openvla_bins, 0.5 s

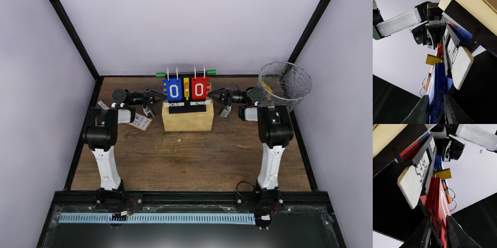R 109 -132 924, -100 -7 -2, 0 38 -92, 14. L -100 -119 923, 100 -4 -1, 0 -38 93, 13. Camera 959, -1 -52 -86

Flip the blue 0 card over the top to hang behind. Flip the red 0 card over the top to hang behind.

129 136 102 94 126 121 4 129 136 102 94 133 128 4
